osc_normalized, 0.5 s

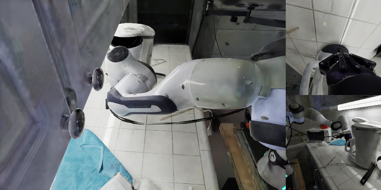R 627 -240 52, 4 -37 -93, 99 13 -1, 0. Camera 516 431 681, 3 -75 -66, -100 -3 0

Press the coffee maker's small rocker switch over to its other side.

[0.024, -0.032, -0.044, 0.010, -0.001, -0.003, 1.00]
